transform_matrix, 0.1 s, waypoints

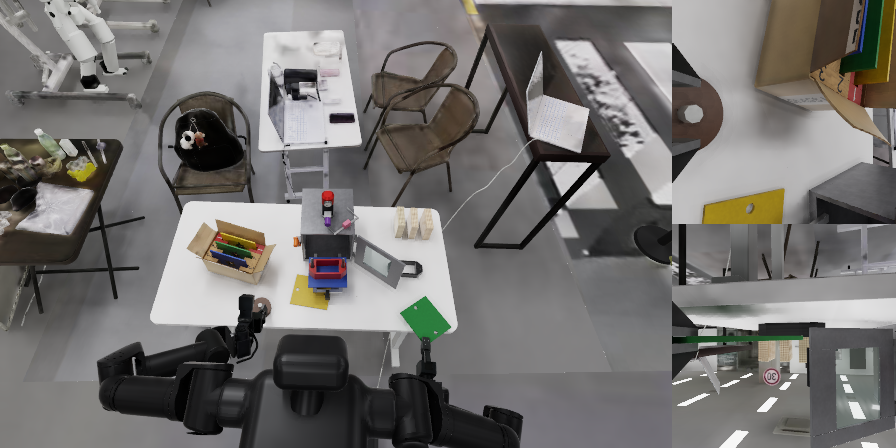R 298 -384 32, 100 -5 0, 0 0 100, 5. L 366 245 76, 76 0 -65, 0 -100 0, 40. Camera -106 -48 1380, 56 2 -83, 6 -100 2
right matrix: 0.054 0.004 0.999 0.298 0.999 0.000 -0.054 -0.384 0.000 1.000 -0.004 0.032; gripper: 0.005
left matrix: 0.652 0.002 0.759 0.366 0.002 -1.000 0.001 0.245 0.759 0.001 -0.652 0.076; gripper: 0.040

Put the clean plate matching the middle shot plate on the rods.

right matrix: 0.044 0.008 0.999 0.298 0.999 -0.004 -0.044 -0.366 0.004 1.000 -0.008 0.049; gripper: 0.000
left matrix: 0.656 0.002 0.754 0.365 0.005 -1.000 -0.002 0.245 0.754 0.006 -0.656 0.075
